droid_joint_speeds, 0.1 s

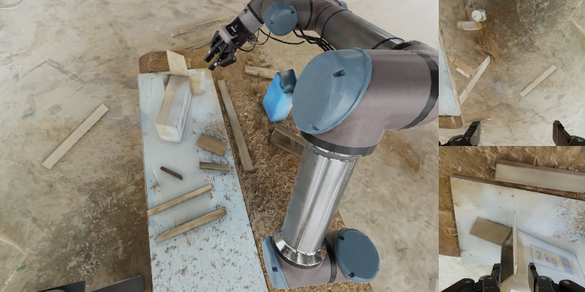R joints 82 -58 77 -97 -51 -110, 680 -164 177, -9 65 -75, -99 -15 -2, 36. L joints 72 -126 113 -104 -82 -16, 378 432 433, 47 -1 -88, 0 100 -1, 88. Camera 73 -13 773, 41 -17 -89, -21 -97 9

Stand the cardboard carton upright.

[0.00, 0.00, -0.01, 0.01, -0.01, 0.02, 0.59, 0.00, 0.00, 0.00, 0.00, 0.00, 0.00, 0.00]
